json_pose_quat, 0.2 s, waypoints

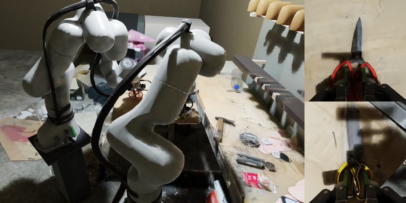R 544 -14 14, 13 -2 -99, -9 -100 1, 22. L 499 320 46, 43 34 -83, 65 -76 3, 20. Camera -321 -675 840, 58 60 -56, 72 -70 0
{"right": {"position": [0.544, -0.014, 0.014], "rotation": [0.008, 0.997, -0.047, 0.065], "gripper": 0.022}, "left": {"position": [0.499, 0.320, 0.046], "rotation": [0.089, -0.896, -0.338, -0.274], "gripper": 0.020}}

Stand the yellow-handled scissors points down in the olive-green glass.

{"right": {"position": [0.540, -0.014, 0.013], "rotation": [0.002, 0.997, -0.043, 0.067]}, "left": {"gripper": 0.000}}
